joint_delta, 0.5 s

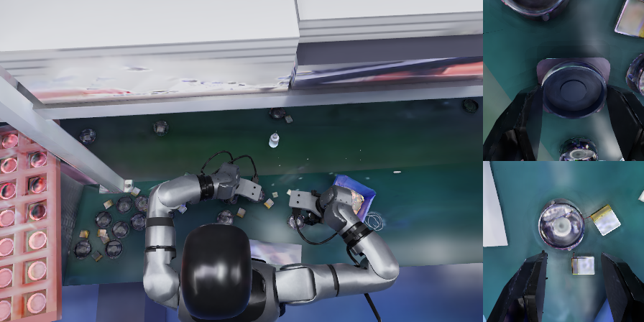R joints -12 -80 12 -28 15 44 70, 188 -226 60, -2 26 -96, 96 -26 -9, 42. L joints -102 20 -102 10 -39 53 -49, 270 -2 26, -2 1 -100, -95 31 2, 48. Camera 6 -29 1000, 36 -1 -93, -4 -100 0

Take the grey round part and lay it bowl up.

R451466591465404511498499 L499505503497506503506493
